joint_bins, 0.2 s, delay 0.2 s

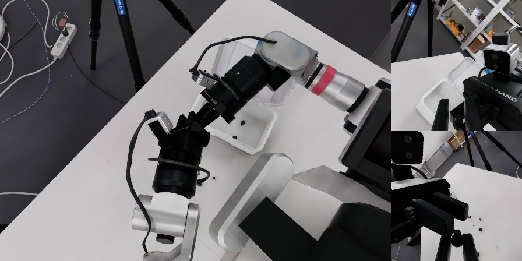R joints -8 -37 -6 -99 71 -75 42, 290 -172 273, 20 93 -31, 70 -35 -61, 14. L joints -30 17 -47 -112 -163 -34 -132, 310 -154 297, 47 -82 -33, -57 -56 60, 18. Camera 151 19 940, 19 -24 -95, -78 -62 0

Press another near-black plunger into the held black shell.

128 128 128 128 128 128 128 0 127 130 129 127 130 128 128 54
